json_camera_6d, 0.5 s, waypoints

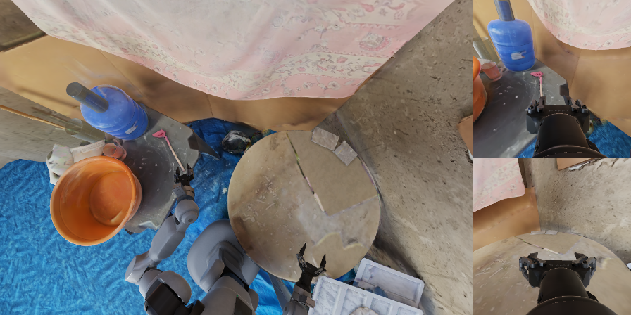R 385 442 949, 47 -78 41, 87 50 -4, 102. L -284 46 1033, -26 -61 75, 93 -37 2, 51. Camera 1198, -1 -17 -98
{"right": {"position": [0.385, 0.442, 0.949], "rotation": [0.173, -0.376, -0.910, 0.865, 0.500, -0.042], "gripper": 0.102}, "left": {"position": [-0.284, 0.046, 1.033], "rotation": [-0.264, -0.702, -0.662, 0.928, -0.372, 0.024], "gripper": 0.051}}

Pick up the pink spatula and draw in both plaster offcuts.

{"right": {"position": [0.385, 0.442, 0.949], "rotation": [0.173, -0.376, -0.910, 0.865, 0.500, -0.042], "gripper": 0.102}, "left": {"position": [-0.334, 0.035, 1.086], "rotation": [-0.357, -0.688, -0.632, 0.851, -0.518, 0.083], "gripper": 0.050}}
